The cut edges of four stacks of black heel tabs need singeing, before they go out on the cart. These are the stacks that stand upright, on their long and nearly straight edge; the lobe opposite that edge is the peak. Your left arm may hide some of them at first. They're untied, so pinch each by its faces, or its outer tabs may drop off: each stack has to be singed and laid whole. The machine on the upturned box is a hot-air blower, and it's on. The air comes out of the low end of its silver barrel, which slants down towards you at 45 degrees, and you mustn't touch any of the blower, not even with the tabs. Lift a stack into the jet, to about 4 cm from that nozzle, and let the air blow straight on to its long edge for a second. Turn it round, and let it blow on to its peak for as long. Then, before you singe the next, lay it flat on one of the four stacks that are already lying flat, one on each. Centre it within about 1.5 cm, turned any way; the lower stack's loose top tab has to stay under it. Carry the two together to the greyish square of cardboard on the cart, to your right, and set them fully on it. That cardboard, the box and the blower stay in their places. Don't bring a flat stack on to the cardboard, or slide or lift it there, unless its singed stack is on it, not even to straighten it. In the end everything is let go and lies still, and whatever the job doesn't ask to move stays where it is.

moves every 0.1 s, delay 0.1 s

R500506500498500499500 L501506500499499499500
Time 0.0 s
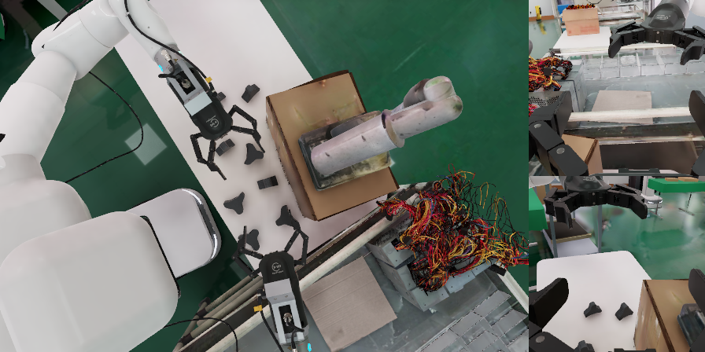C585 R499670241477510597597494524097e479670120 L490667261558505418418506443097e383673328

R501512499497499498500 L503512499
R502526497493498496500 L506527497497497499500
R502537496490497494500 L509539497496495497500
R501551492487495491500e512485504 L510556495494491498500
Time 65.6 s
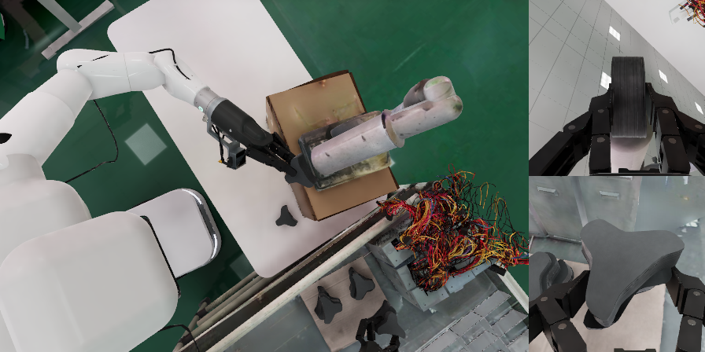C585 R589737158562561549563498423062e475649107 L518676262576480438556569546026e388684321

R499544502 L499501498
R499527504 L499500498
R500516503
R502505502
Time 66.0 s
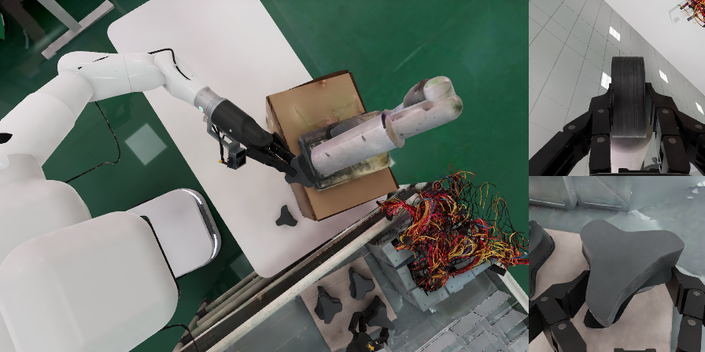C585 R589750158562561549563499422062e478658112 L517677262576480437556569546026e388685320

R501502501 Le499505496
Le499505496
hold
R502499499
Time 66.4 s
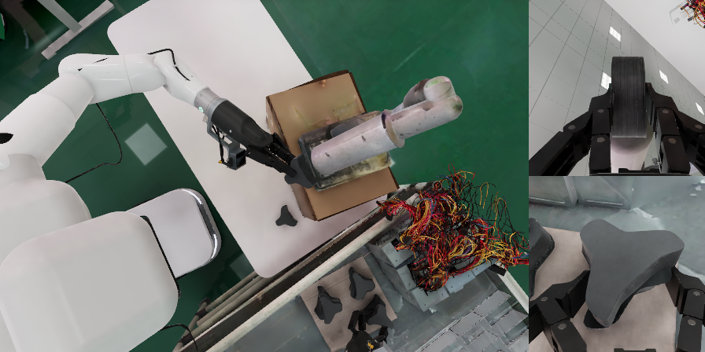C585 R589750158562561549563499422062e478659112 L517677261575480437556569546026e388686319

R502499499
hold
hold
hold
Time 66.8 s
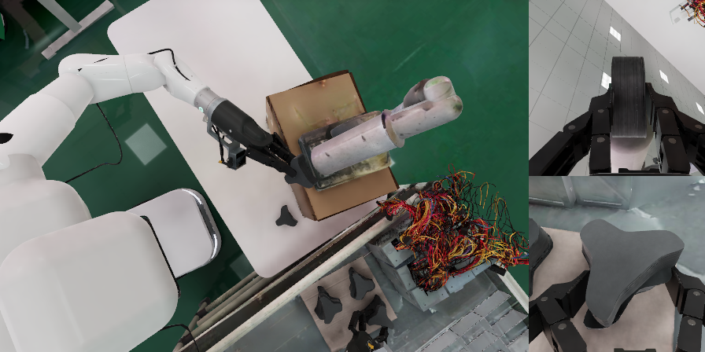C585 R589750158562561549562499422062e478659113 L517677262575480437556569546026e388686319

hold
hold
hold
R500499500500500500517
R500499501500500500517
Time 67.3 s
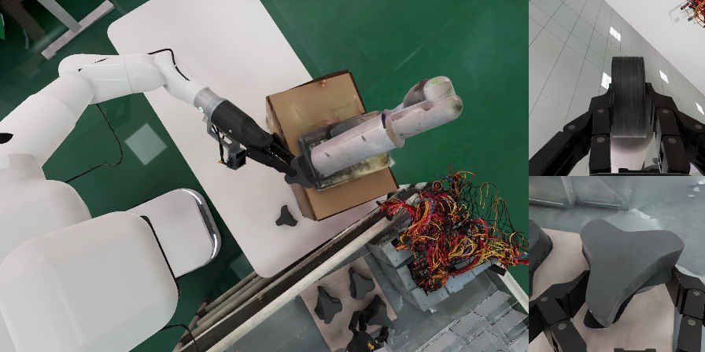C585 R589750158562561549562499422063e478659113 L517677261575480437556569546026e388686319

R500500500500500501515 L501501499498501503490
L502502498495503506490
R497500498 L504503499490506514490
R493499499 L506503498486509520490
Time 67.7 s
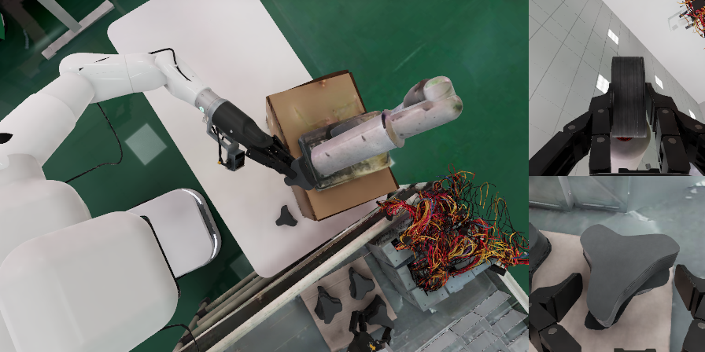C585 R589749159562561550563500422078e478658112 L518678260574483435549580535026e391683321

R489491489 L507503498482510527490
R486483482 L507505497479512534490
R482477486500500499500 L507505498480510537490
R477476493500498498500 L506504498481509538490e524471510
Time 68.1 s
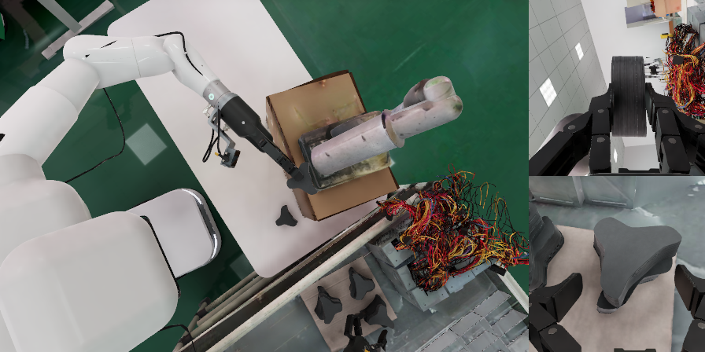C585 R583744156562561550563500422078e473654106 L520679257567496426507600500026e399673326

R473478521501491497500 L505505499482506539490e522471508
R474481543502485496500 L504505497482505540490
R469482558503482496500 L502502498484502541490
R465482559503482496500 L502502499485500542490
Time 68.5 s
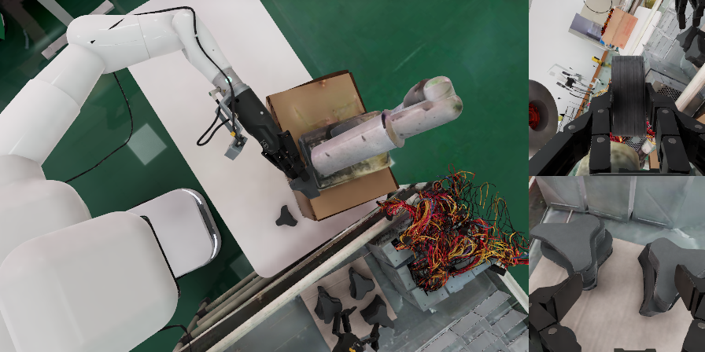C585 R572735171555556562576497436078e469649102 L522682256559513420447580473026e409659329

R459483557502481497500 L501500500487497542490
R458484552501481497500 L500501501488495542490
R455487550501481497500 L498498503490492541490
R452491549502482498500 L497499503491490542490
